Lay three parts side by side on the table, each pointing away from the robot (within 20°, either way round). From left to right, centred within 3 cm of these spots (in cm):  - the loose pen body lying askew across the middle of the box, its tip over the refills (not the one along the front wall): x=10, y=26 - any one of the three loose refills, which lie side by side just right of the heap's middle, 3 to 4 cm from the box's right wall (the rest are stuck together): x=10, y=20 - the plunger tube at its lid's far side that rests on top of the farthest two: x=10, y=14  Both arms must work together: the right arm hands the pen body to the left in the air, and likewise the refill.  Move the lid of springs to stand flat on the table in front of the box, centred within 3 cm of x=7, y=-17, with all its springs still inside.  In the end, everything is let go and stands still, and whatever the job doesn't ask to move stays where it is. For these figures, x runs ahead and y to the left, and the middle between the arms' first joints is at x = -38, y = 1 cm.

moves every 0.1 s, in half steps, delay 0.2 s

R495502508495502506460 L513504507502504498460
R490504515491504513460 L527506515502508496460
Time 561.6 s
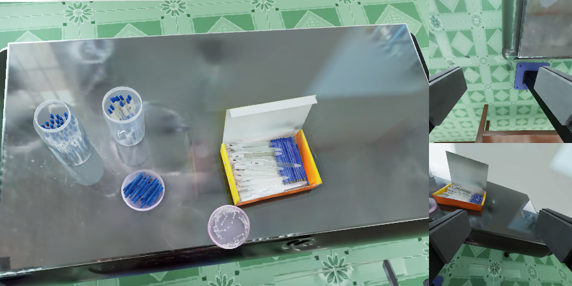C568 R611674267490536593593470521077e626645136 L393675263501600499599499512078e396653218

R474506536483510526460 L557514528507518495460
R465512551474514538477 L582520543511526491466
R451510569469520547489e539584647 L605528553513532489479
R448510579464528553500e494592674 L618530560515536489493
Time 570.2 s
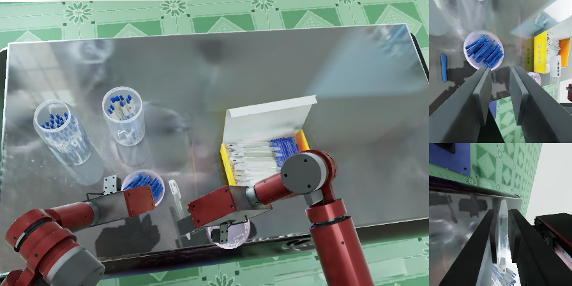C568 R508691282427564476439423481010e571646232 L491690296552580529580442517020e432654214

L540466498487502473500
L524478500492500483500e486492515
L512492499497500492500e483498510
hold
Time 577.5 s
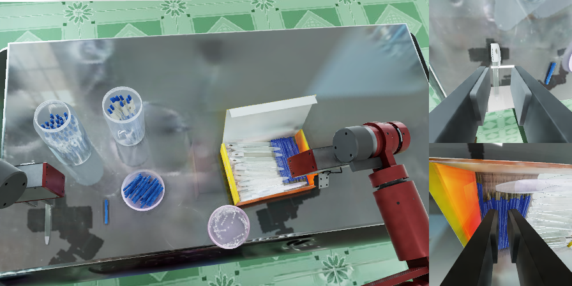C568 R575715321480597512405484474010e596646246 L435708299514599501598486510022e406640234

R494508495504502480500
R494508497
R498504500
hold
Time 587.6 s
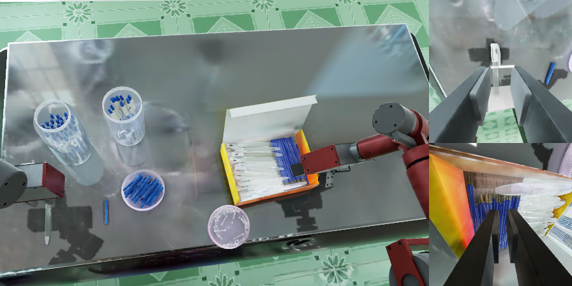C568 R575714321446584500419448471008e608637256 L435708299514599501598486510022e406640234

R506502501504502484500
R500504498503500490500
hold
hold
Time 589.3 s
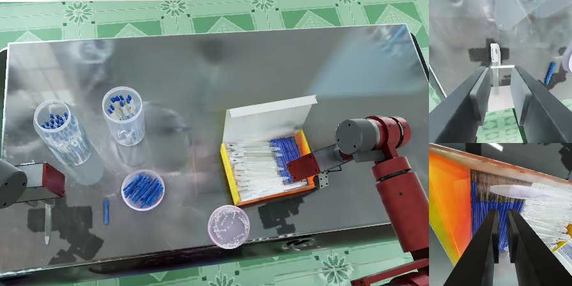C568 R573715320468595504413472459008e599642250 L435708299514599501598486510022e406640234

R504504500
R506502501500500498500
R508500503502502496500
R508500503502502496500
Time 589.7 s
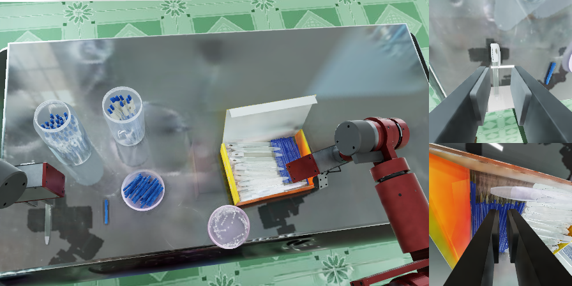C568 R574716320468595504413473459008e599643249 L435708299514599501598486510022e406640234

R508502501500500496500
R504500500
hold
hold
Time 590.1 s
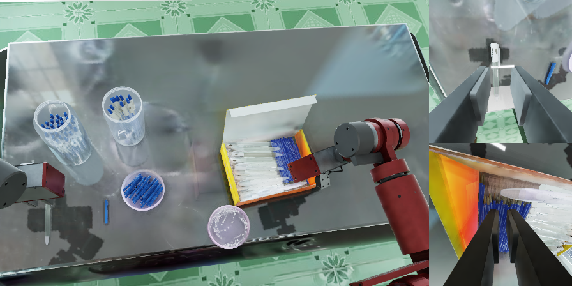C568 R575716320471596505412475460008e598644248 L435708299514599501598486510022e406640234

hold
R500500502505508488500
R498498502510516477500
R492502497511520473500
R492506497509522473500
R492506497506514482500
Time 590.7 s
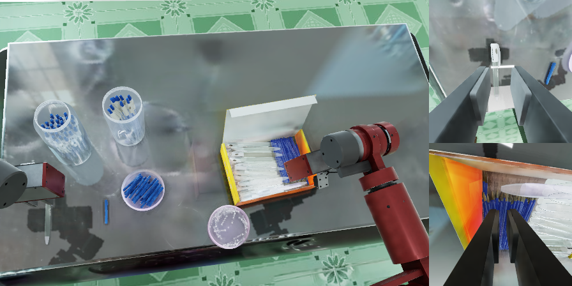C568 R576715321486598514405491469008e595646245 L435708299514599501598486510022e406640234

R494504499503506492500
R498506500
R498506498
hold
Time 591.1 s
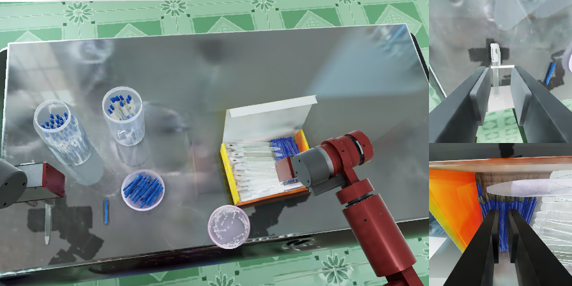C568 R575716321495598517403500476008e591647242 L435708299514599501598486510022e406640234

hold
R500500500500500500495
R500500500500500500495
hold
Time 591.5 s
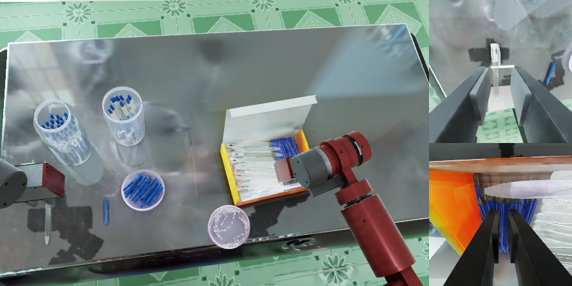C568 R575717321495598517403500476001e591647242 L435708299514599501598486510022e406640234

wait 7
R500484500 L508496499500500498495
R500468502 L516492498502498496495
R492446503500498502500 L538486498503496490495
R486428501499498506500 L557480496504494484495
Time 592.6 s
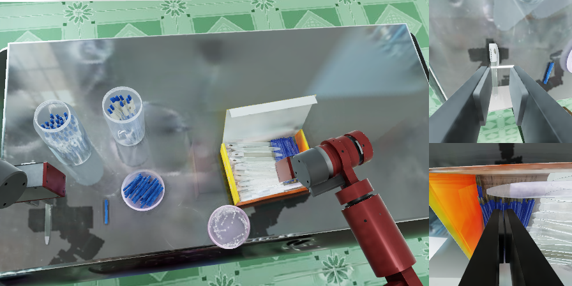C568 R575714321496599517403500476001e590647243 L437707299515599502598485511018e407641233

R452430481496498518500 L573472495506494479500
R420442460495498530500 L583470492506494477500
R403452448492498535500 L585470493504492476500
R399460442490498537500 L587470493505492474500
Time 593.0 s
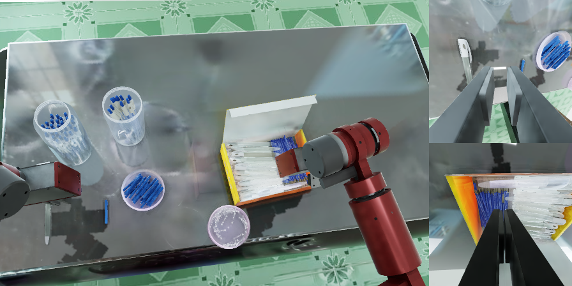C568 R565700316483598514404487475001e588647242 L451702298529595507594470514014e410644230

R398468439490498537500 L587468493507492475500
R396476439490498537500 L587468491504492476500
R394486437490496537500 L587468491505494474500
R394490435490496539500 L587468493505494474500
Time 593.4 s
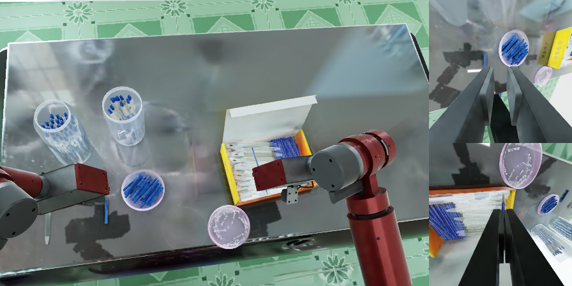C568 R544693304457590507412460476001e581649235 L470695297545588513586453519014e416648226

R394492435488496539500 L585470493502492476500
R394494435486496539500 L585468493505494474500
R409494443489496533500e490516463 L575470492504496478500
R423496450491498527500e499516468 L565476491502496482500
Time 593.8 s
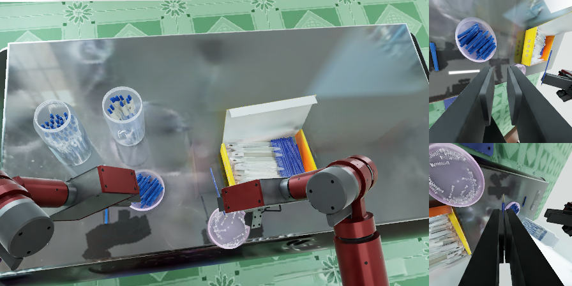C568 R521691291433574498428434478001e575652227 L488688296560578519575437520014e423651222

R453500467494498518500 L547484495501496486500
R470500479495498510500 L529490495499498492500
R487500491 L512496497
R496500496
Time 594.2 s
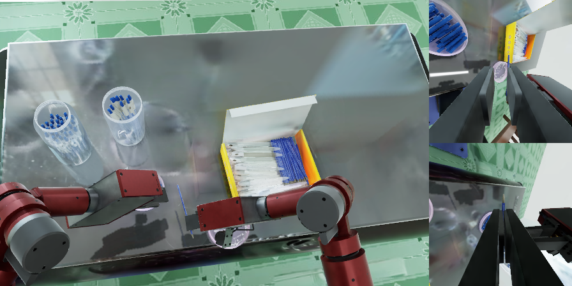C568 R509690283423564494438424480001e574654222 L498684295567571521568430522014e428652219

hold
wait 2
L518516506
L535532510
L535532508
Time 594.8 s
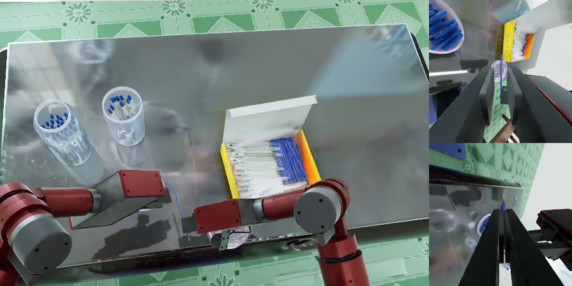C568 R509690283423563493439423480001e573654221 L500685296567571521567429522014e429652219

L529528507
L516516504
L506504501e485500509
L502500500500500500495e483502506
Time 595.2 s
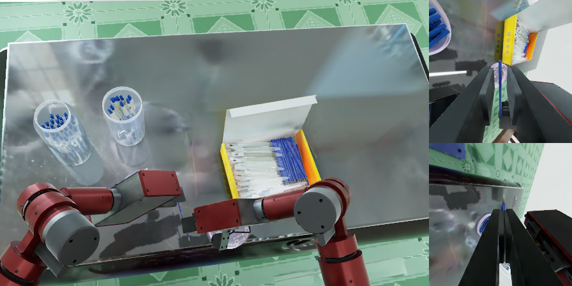C568 R509690283423563493439423480001e573654221 L506691297567571521567430522014e431650220

L496504502500500500495
L498502500500498500495
L498502500500500500495
hold
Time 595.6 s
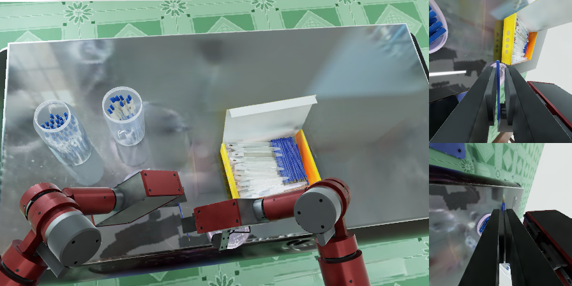C568 R509690283423563493439423480001e573654221 L505691297567571522567430522003e430650221

hold
hold
hold
hold
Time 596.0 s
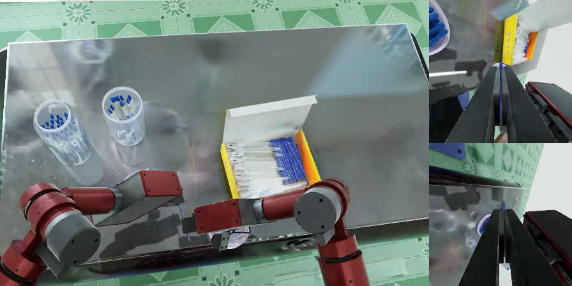C568 R509690283423563493439423481001e573654221 L506691297567571521567429522001e430650221

hold
hold
hold
R500500502500500500515
R500500500500500500515
R500500500500500500506
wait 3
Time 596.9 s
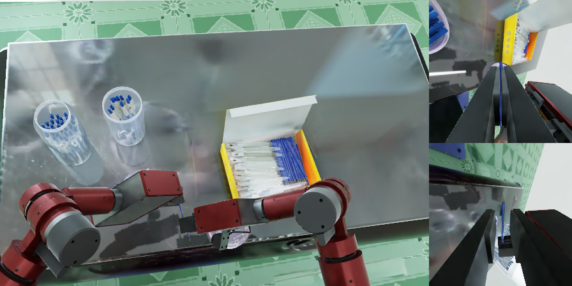C568 R509690283423563493439423480016e573654221 L506691297568571521567429522001e430650221

R508494501 L488502501499500506500
R514488501 L476506504499502510500
R532482505502500496500 L447512507498504518500
R548478507503498492500e531508513 L421520510497506528500
R553502513508496479500e536506522 L396524514496510536500
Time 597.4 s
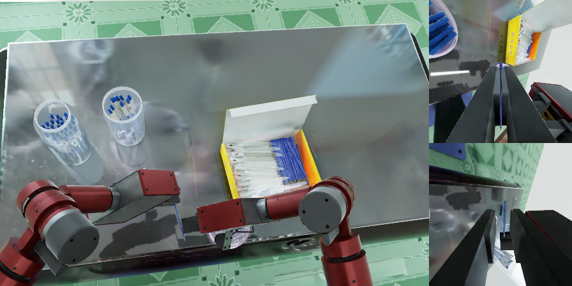C568 R512688283423564493438424480016e575654222 L500693297562576519573435522001e427648224

R556530518514492463500 L378528516494512542500
R554540518514488457500 L371530519492512543500
R554542520515486455500 L371528519492512543500
R554542520513486455500 L378528518492512541500
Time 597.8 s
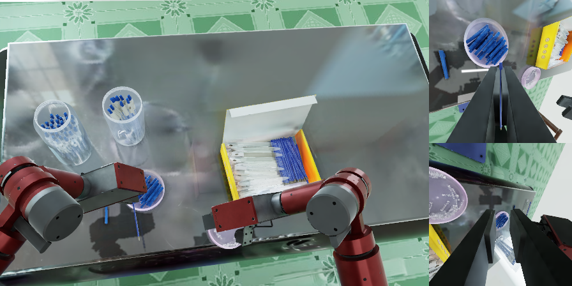C568 R523691286440580495424442470016e579654226 L476699299539592510590460517001e421642231

R552542519511486455500 L384530514492512537500
R554542520511484453500 L416542512493508527500
R554542520509484453500e507480527 L447556509496504518500
R547538517506486460500e505480527 L476558502497502508500
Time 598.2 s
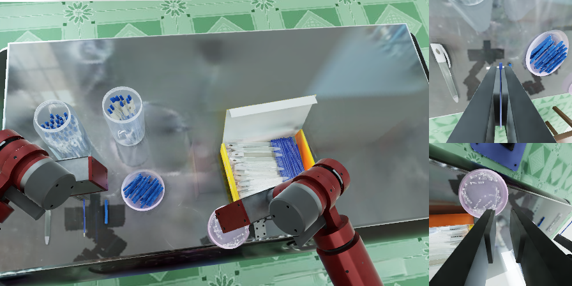C568 R535701290471596498414473457016e580651231 L453708302514599502598486511001e419632238

R545532517506488464500 L494556499
R529520511503492474500 L500538498
R518512506501494486500 L500520498
R508504503501496494500 L500510500
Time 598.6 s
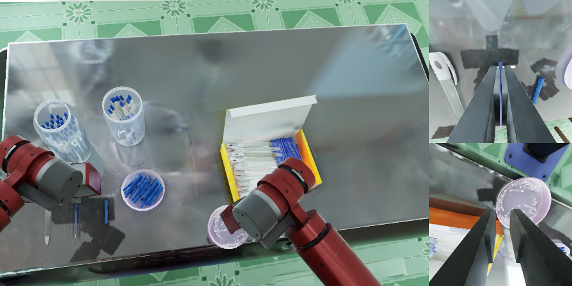C568 R544708293498600500414498449016e580647235 L450719302511599501599489510001e423625241

hold
hold
hold
hold
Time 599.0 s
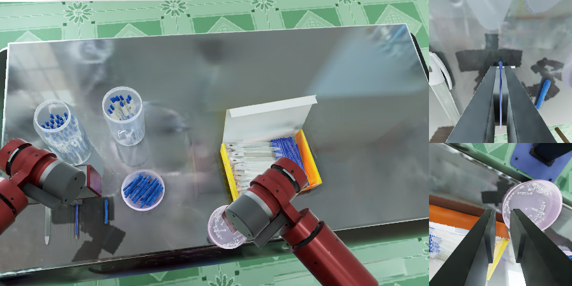C568 R545708293500600500414499448016e579646236 L450720302511599501599489510001e425623242

R496522502 L500500500500500500513
R490542501 L500500500500500500513
R494542497 L500500500500500500505
R498536498
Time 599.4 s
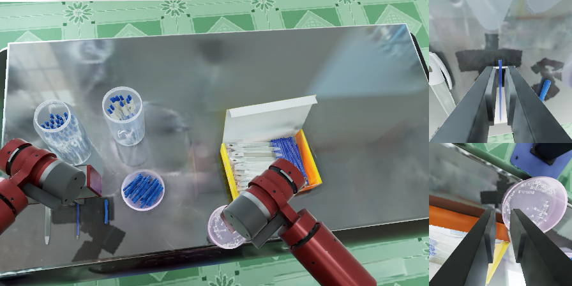C568 R543713293499600500414500448016e579646236 L450720302511599501599489510014e425623242

R500520498500500500495 L500488500
R500506498500500500495 L500478500
R500502500500500500495 L496452500e450566477
R502500500500500500495 L489440493
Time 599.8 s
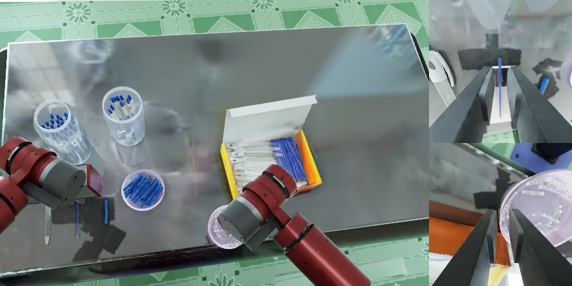C568 R543717293499600500414499448012e579646235 L451716303510599501599490510014e423626241

R502500500500500500495 L477430490
R500500500500500500495 L467430485
R500500500500500500495 L471454489
L482472494
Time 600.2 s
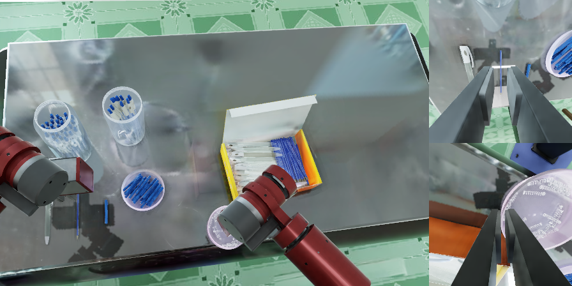C568 R543717293499600500415499448004e579646235 L446702300511599501599489510014e414634238

Re509500507 L492488497
R500500500500500500509e509498507
R506500503
hold
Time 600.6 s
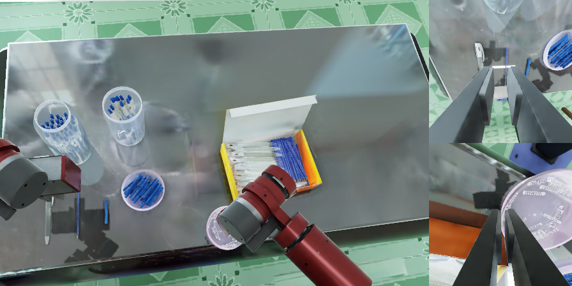C568 R543717293499600500415500448004e579646236 L444698299511599501599489510014e411636237

hold
hold
hold
hold
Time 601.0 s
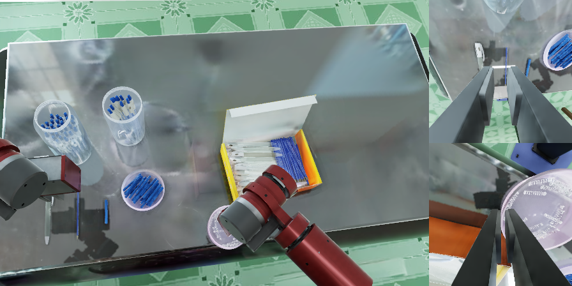C568 R543717293499600500415499448004e580646236 L444699299511599501599489510014e411636237

hold
hold
R502494500
R502488500
R514490499
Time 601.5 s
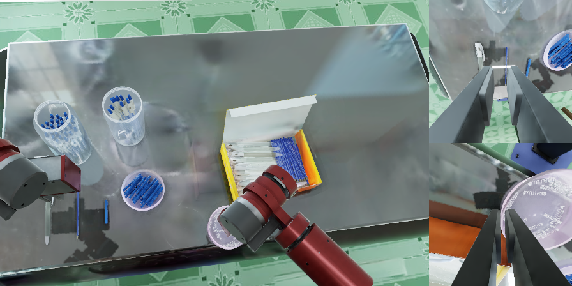C568 R544716293499600500415499448004e580647236 L444699299511599501599489510014e411636237

R526492497
R538498500
R542502504
R535506508
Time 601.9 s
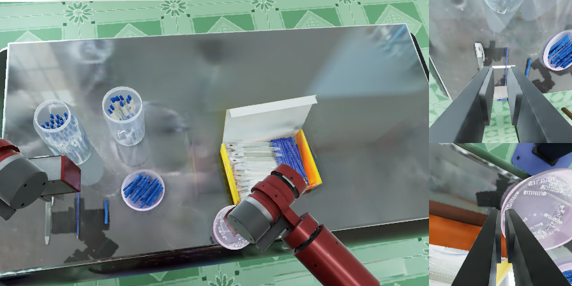C568 R548715293499600500415499448004e583649235 L444699299511599501599489510014e411636237

R529510509
R517508510
R507506509
R501502510
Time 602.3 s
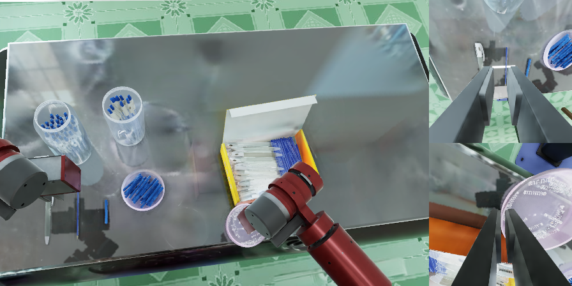C568 R554716294499600500415499448004e587650236 L444699299511599501599489510014e411636237

R499502510
R499500510
R497500508
R498500504
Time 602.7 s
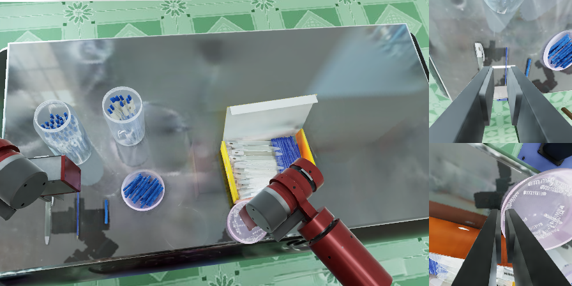C568 R555717296500600500414500448004e587649237 L444699299511599501599489510014e411636237

hold
hold
hold
R500500500
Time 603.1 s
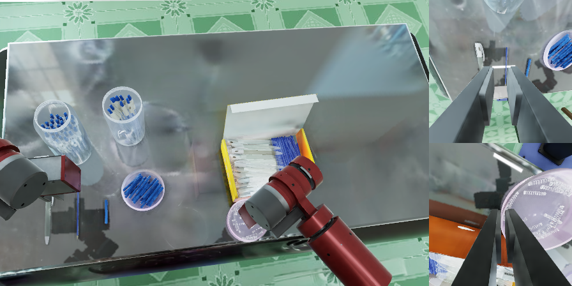C568 R554717297499600500415499448004e586649237 L444699299511599501599489510014e411636237

R500502498
hold
hold
R500500500500500500514
R500500500500500500510
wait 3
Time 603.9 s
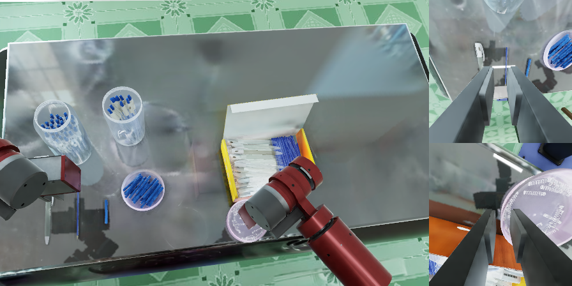C568 R554717297499600500415499448015e586649237 L444699299511599501599489510014e411636237

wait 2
R500496500
R500490500
R500476500
R502464500
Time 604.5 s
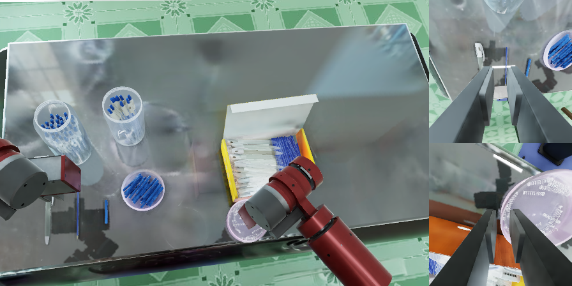C568 R554716296499600500415499448015e587649237 L444699299511599501599489510014e411636237

R520452498
R539444494
R547452491
R547460491
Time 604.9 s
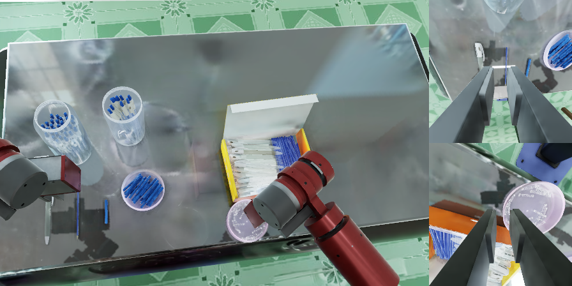C568 R558706295500600500415499448015e589650237 L444699299511599501599489510014e411636237

R535474493
R520484498
R508492499
hold
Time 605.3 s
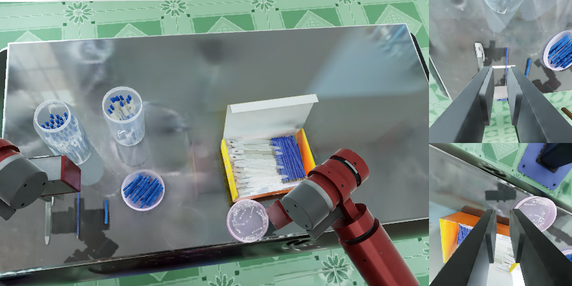C568 R566700294499600500415499448015e593652237 L444699299511599501599489510014e411636237

hold
hold
hold
hold
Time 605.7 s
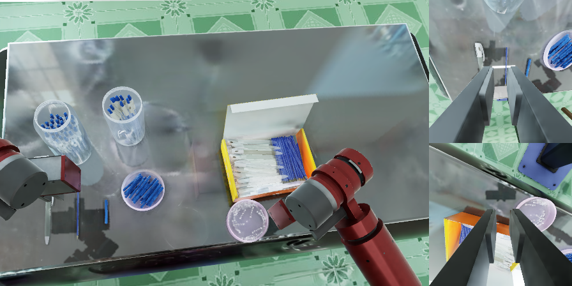C568 R566700294499600500415499448015e593652237 L444699299511599501599489510014e411636237

hold
hold
hold
hold
